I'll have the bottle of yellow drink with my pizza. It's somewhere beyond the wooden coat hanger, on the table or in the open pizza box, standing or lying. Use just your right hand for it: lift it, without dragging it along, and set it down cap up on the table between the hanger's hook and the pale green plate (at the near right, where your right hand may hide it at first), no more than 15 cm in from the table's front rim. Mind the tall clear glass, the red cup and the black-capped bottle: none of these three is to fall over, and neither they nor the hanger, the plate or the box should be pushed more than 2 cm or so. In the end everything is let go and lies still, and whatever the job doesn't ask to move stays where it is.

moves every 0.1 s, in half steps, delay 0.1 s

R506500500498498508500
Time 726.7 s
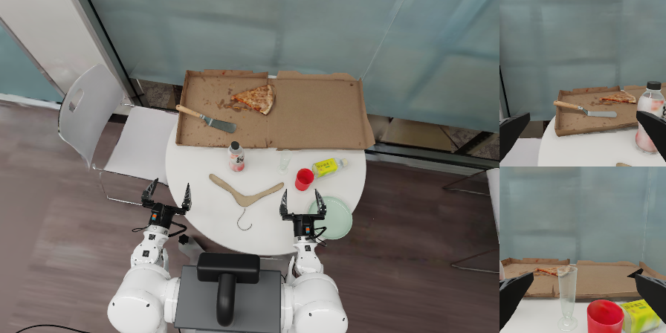C565 R547757346498493600600498502108e528747206 L433750350517503599599503483108e436745208

R514500501495496516500
R526498503489492527500
R534494504486488537500
R542492508482486541500
R546494510478484543500
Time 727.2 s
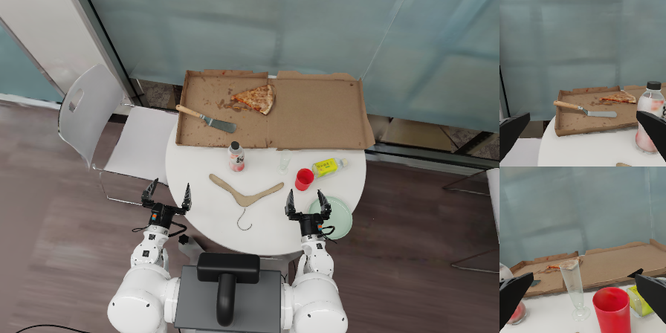C565 R551758347493501600598520507108e531748207 L433750350517503599599503483108e436745208

R546494510476486543500
R549494512474488539500
R551498516472488535500
R555500520469488531500
R553500520471492527500
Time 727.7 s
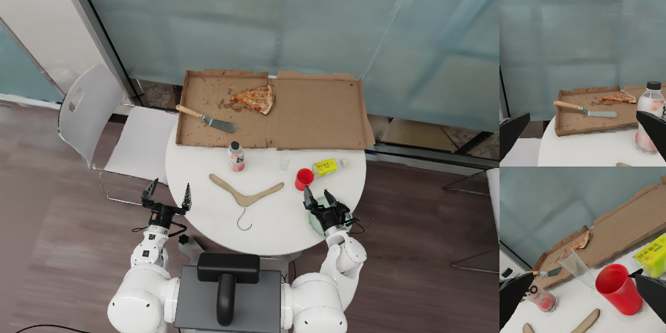C565 R561759349475520595580560508108e543755216 L433750350517503599599503483108e436745208

R551500522473494521500e580508554
R541502522475496517500e613480523
R537508520474496511500
R531516523472496509500
R533516527470498509500e604456533
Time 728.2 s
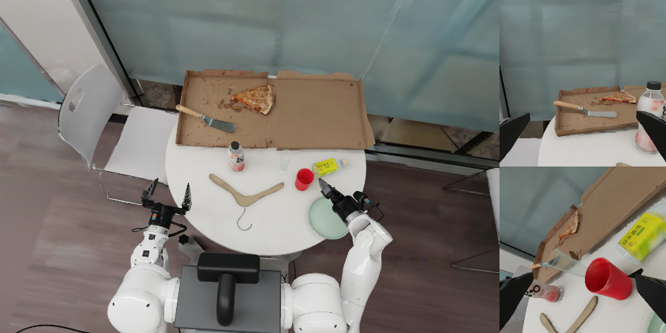C565 R573761354463539584565576493108e567753228 L433750350517503599599503483108e436745208

R533518533466500508500e598454548
R536524538462504506500
R534524551458510504500
R535528557454514500500e596412582
R529530557454522496500e580414591
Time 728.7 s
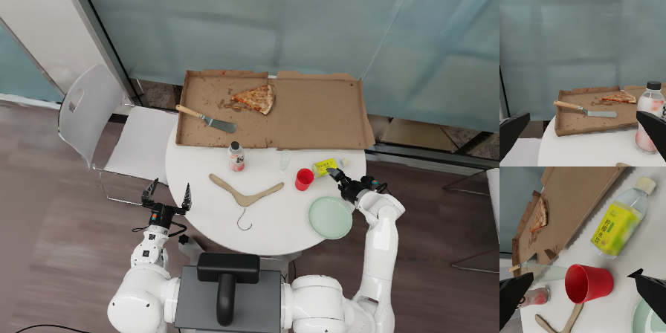C565 R581767364463563568557573463108e588742243 L433750350517503599599503483108e436745208

R530538553452528490500
R516534555457534488500
R515526559461538486500
R502526556469536489500
R502522552477534489500
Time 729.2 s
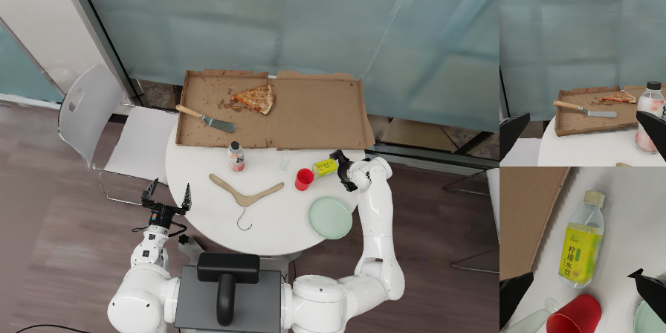C565 R589777377488589544544545422108e594732269 L433750350517503599599503483108e436745208

R500522538486524493500e477486563
R497518530492514496500e490482542
R505510512496508496500
R500502504
hold
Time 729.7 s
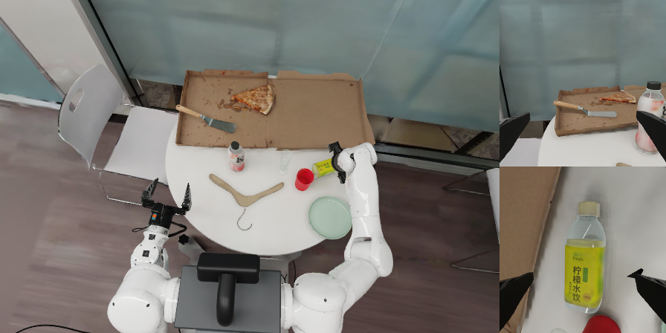C565 R589782384500593536532534412108e589731282 L433750350517503599599503483108e436745208

hold
hold
R498510502494500504495
R498520502490500508495
R498546510492500508492
R501566516492500506495
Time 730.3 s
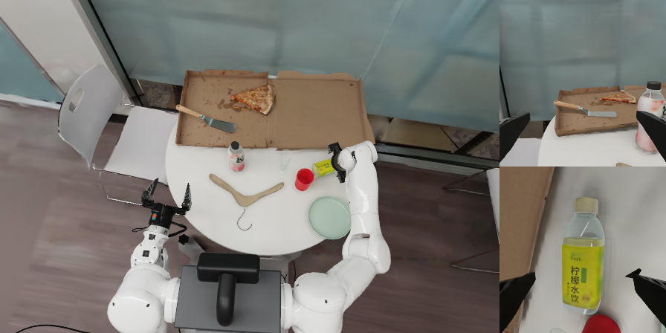C565 R589784384497594533532532411104e587731284 L433750350517503599599503483108e436745208

R499570516494500504492e481496527
R501558518498502502494e483496523
R503546512500502500492
R498536510500500500495
R500522506500500500460
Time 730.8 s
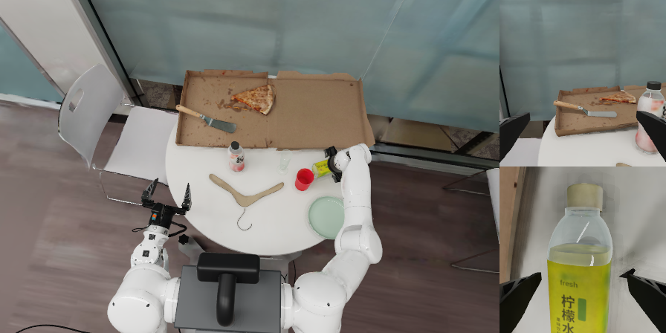C565 R589800389495595530531530410091e582731290 L433750350517503599599503483108e436745208

R498512504500500500460
R500504502500500500465
R500502500498500500479
R500502500498500500479
R500502500500500500480
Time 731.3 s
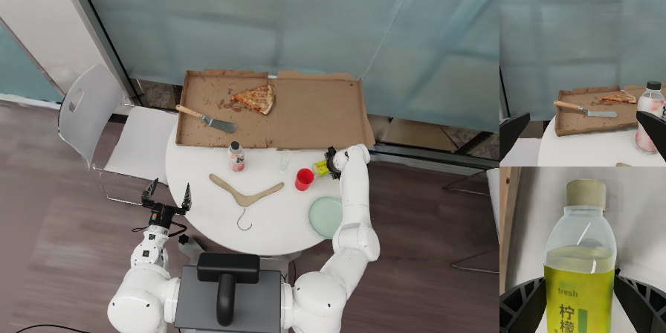C565 R589802390495595530531530410062e581731292 L433750350517503599599503483108e436745208

hold
R500476498
R502448498
R502414506
R502396510
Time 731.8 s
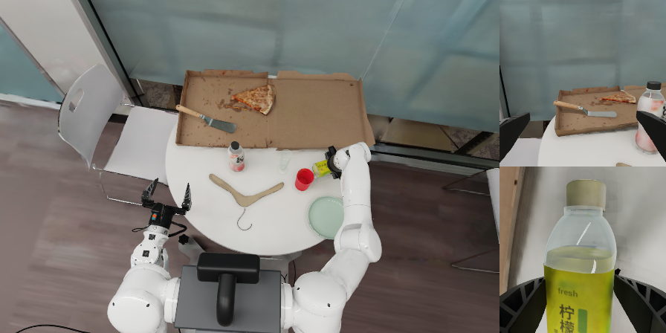C565 R588796388495596528531528409062e582730291 L433750350517503599599503483108e436745208

R501428512
R502470510
R500494504
R500494502
R502494502
R500494502
R502496502
R500496502
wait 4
R500482500
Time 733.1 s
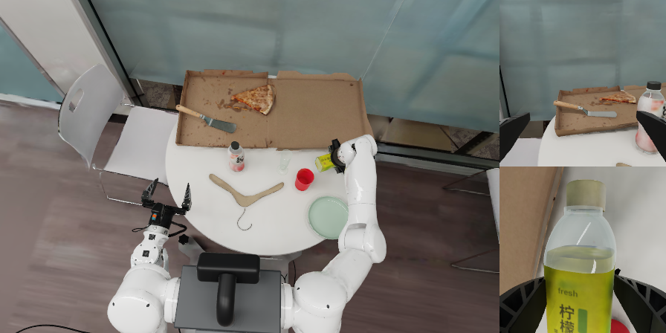C565 R588786389495595530531530410062e585728291 L433750350517503599599503483108e436745208

R500464500
R492436496510500498490
R486420491518498497490
R475426479528494493490e557490429
R469438471534494491490e562488411
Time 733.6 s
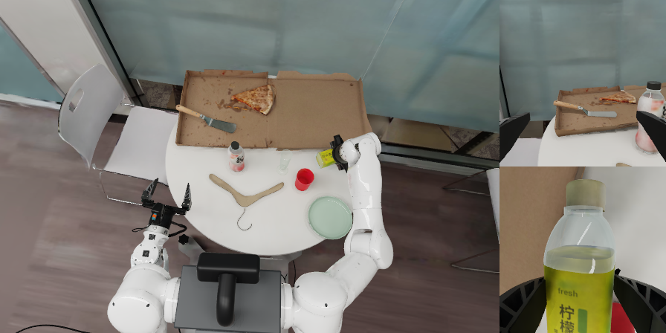C565 R587774388495593536531535412062e588727287 L433750350517503599599503483108e436745208

R462458460537490482490
R456466458541490480490
R452478450539490478490
R450482448537490476490
R445492442535488472490
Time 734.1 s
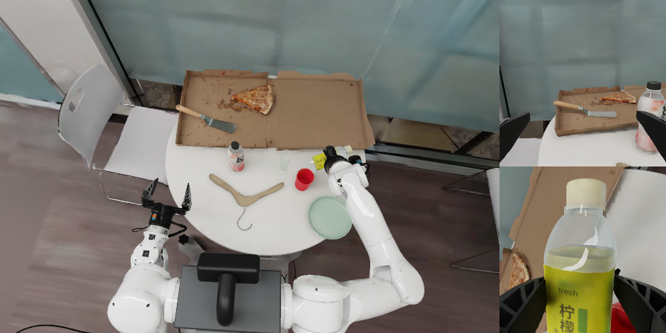C565 R577759380506571570544561434062e602722262 L433750350517503599599503483108e436745208

R443496440535486470490
R439506437531484469490
R441512435529484469490
R441518435527484471490
R445520436523484471490e495510472
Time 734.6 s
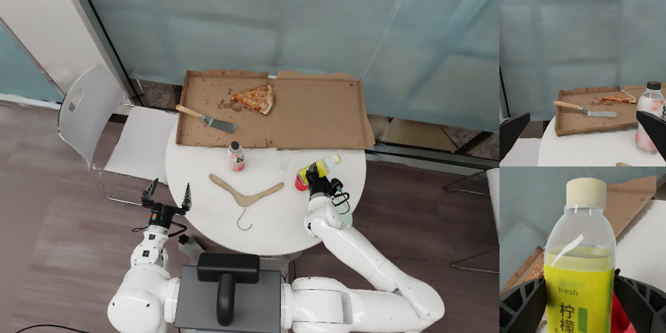C565 R564756366513541590568563461062e606714249 L433750350517503599599503483108e436745208

R447522438521482471490
R451524440521484471490
R451528440519482471490
R453530440519482471490
R457534440519480469490
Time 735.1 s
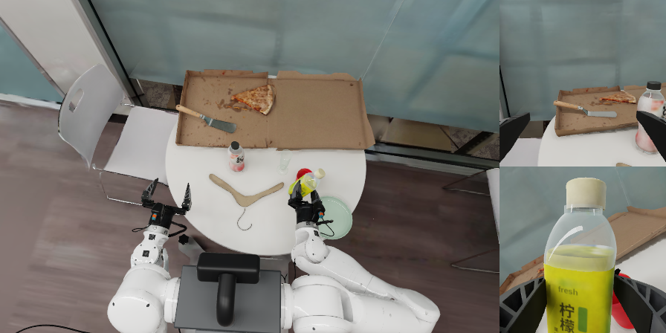C565 R551759352506517598588546487062e605718242 L433750350517503599599503483108e436745208

R457536442519478467490
R457542440519476467490
R457542440519474467490
R457554436517474467490
R455558434515474469490e478528463
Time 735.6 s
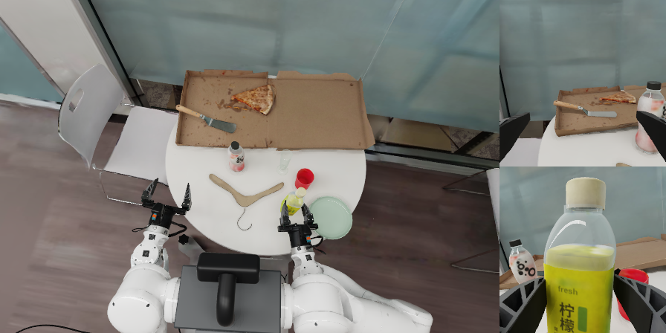C565 R540766337486497599597517515062e602722237 L433750350517503599599503483108e436745208

R459568438509482478490e470536459
R468572445507488484490
R474566461504494492490
R485560473
R489542484
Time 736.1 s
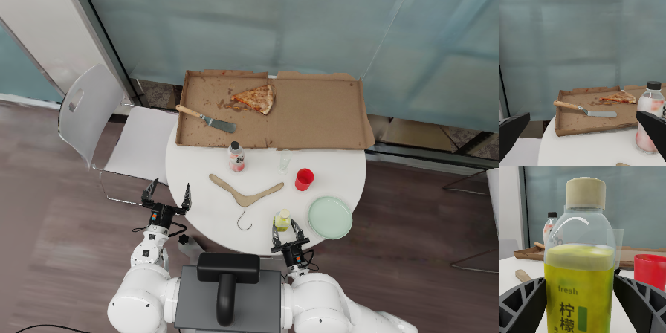C565 R531781325472493596596500528062e595730230 L433750350517503599599503483108e436745208

R494532492
R496520496
R496516496
R496508496
R498508496
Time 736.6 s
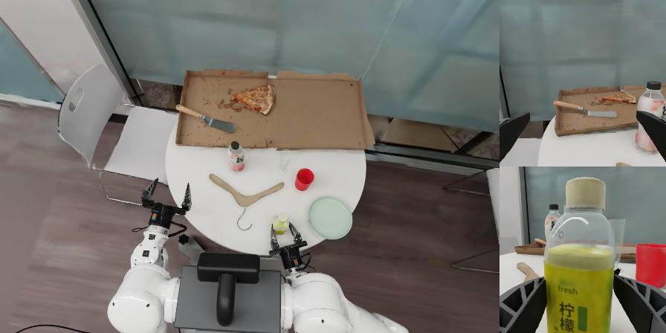C565 R530787324472493596596500528062e592735229 L433750350517503599599503483108e436745208

R498506496
R498506496
R498506496
R498506496
R498506496
R498506496
R498506496
R498504496
R500504496
R500504496
R500502498498500500532
R502500500498500500532
R504496498500500500523
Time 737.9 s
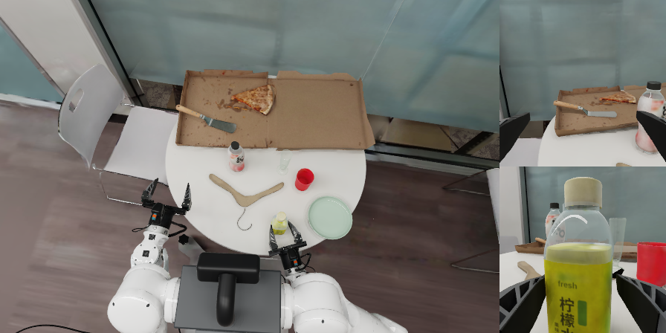C565 R530788323472493596596500528078e592735228 L433750350517503599599503483108e436745208

R504494498500500500505
R507494482
R513492467
R518494445
R521494433
